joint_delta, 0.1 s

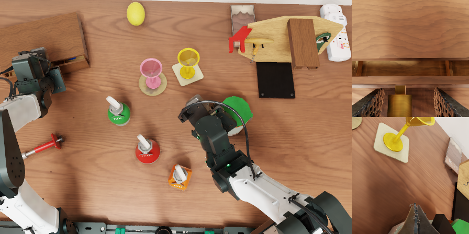R joints 35 84 26 24 26 -29, 343 -114 96, 87 5 -50, 39 -68 62, 0. L joints 12 110 54 10 -2 -3, 453 367 36, 66 21 -72, 29 -96 -1, 50. Camera 47 -26 869, 32 1 -95, 3 -100 0

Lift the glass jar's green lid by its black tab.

R497486502504499498500 L511517524505507505500
